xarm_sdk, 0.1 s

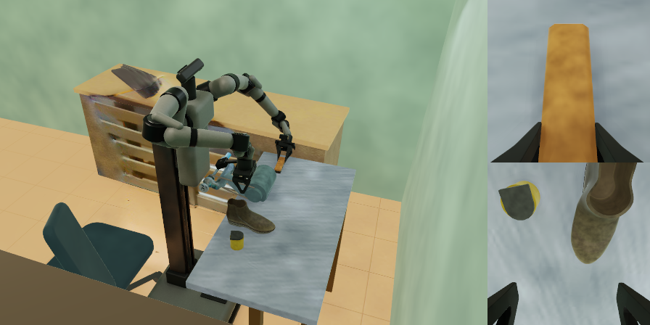R 308 -221 246, 0 0 -100, -9 100 0, 65. L 317 324 23, 3 -82 -58, -100 -4 0, 33. Camera 743 -1456 1250, -28 78 -56, 94 34 0
right.set_servo_cartesian([307.6, -220.8, 246.4, -180.0, 0.2, -175.1])
right.set_gripper_position(615)
left.set_servo_cartesian([316.8, 324.4, 23.0, -179.7, -54.8, -88.0])
left.set_gripper_position(314)

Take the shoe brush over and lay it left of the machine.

right.set_servo_cartesian([307.3, -221.0, 246.5, -179.9, 0.2, -175.1])
right.set_gripper_position(624)
left.set_servo_cartesian([317.1, 324.4, 23.0, -179.7, -54.8, -88.0])
left.set_gripper_position(206)
